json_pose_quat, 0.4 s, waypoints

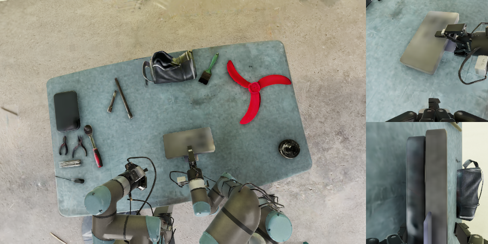R 389 40 65, 88 1 -47, 47 0 88, 70. L 336 257 250, 16 -34 -93, -90 -43 0, 0. Camera 390 76 1233, 13 -2 -99, -17 -99 0
{"right": {"position": [0.389, 0.040, 0.065], "rotation": [0.362, 0.605, 0.608, 0.365], "gripper": 0.070}, "left": {"position": [0.336, 0.257, 0.250], "rotation": [0.104, 0.829, -0.526, 0.161], "gripper": 0.000}}

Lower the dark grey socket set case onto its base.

{"right": {"position": [0.384, 0.041, 0.042], "rotation": [0.329, 0.624, 0.626, 0.333], "gripper": 0.072}}
